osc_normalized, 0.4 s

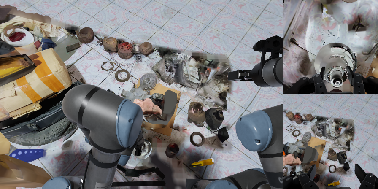R 374 -362 669, 47 0 -88, -1 -100 -1, 88. L 262 2 99, -2 -12 -99, 100 -9 -1, 52. Camera -16 -6 1248, 48 1 -88, 2 -100 1

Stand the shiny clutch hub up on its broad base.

[0.000, 0.000, 0.000, 0.000, 0.000, 0.000, -1.00, -0.004, 0.007, -0.113, -0.056, 0.008, 0.006, 0.17]
